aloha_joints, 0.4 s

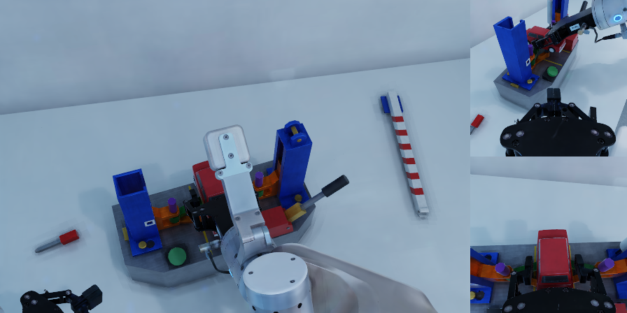R joints 42 8 -61 -92 71 33 -66, 536 68 112, 82 16 -56, 20 -98 0, 55. L joints -98 90 130 -112 -68 -18 -24, 395 224 157, 59 -76 -27, -79 -62 1, 0. Camera 193 86 731, 54 -7 -84, -13 -99 0
[-1.704, 1.564, 2.276, -1.962, -1.181, -0.314, -0.427, 0.00, 0.740, 0.131, -1.063, -1.607, 1.245, 0.570, -1.159, 0.78]

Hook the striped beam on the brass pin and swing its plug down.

[-1.704, 1.564, 2.276, -1.962, -1.181, -0.314, -0.427, 0.00, 0.722, 0.144, -1.006, -1.781, 1.335, 0.658, -1.307, 0.79]
